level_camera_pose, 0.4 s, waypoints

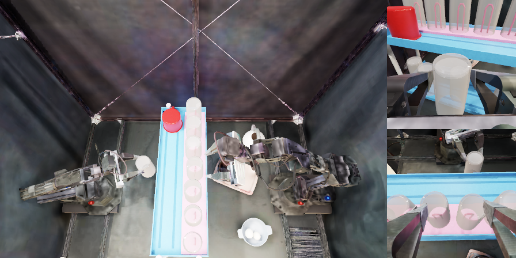R 37 681 206, -82 58 -1, -2 -1 100, 63. L -241 943 287, 92 24 30, 31 0 -95, 53. Camera 1213, -1 90 43, 100 1 0
R509670301418558499498499600063 L440736322592524530531500405053

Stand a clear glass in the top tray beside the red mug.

L442702333589521541542500409041
